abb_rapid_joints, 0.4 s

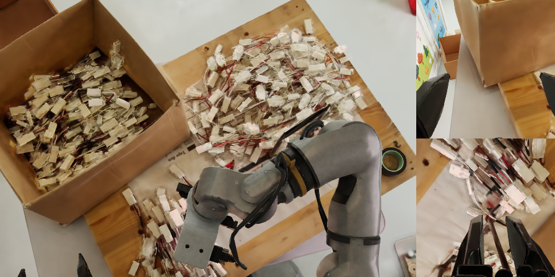R joints -109 -54 70 -33 35 46 73, 199 -18 108, 3 15 -99, 73 67 12, 21. L joints 31 60 72 -51 -104 55 11, 231 216 147, 92 -23 -32, -24 -97 1, 82. Camera 107 19 873, 25 -14 -96, -48 -87 0
T_ROB_R: MoveAbsJ [-108.6,-53.7,70.3,-33.0,35.3,46.3,73.1], vmax, fine, tool0;
T_ROB_R: g_MoveTo 20.9;
T_ROB_L: MoveAbsJ [30.7,60.3,71.8,-51.0,-104.5,55.5,10.6], vmax, fine, tool0;
T_ROB_L: g_MoveTo 81.8;

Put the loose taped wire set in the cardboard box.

T_ROB_R: MoveAbsJ [-104.2,-51.2,75.4,-36.4,31.3,42.2,71.3], vmax, fine, tool0;
T_ROB_R: g_MoveTo 21.1;
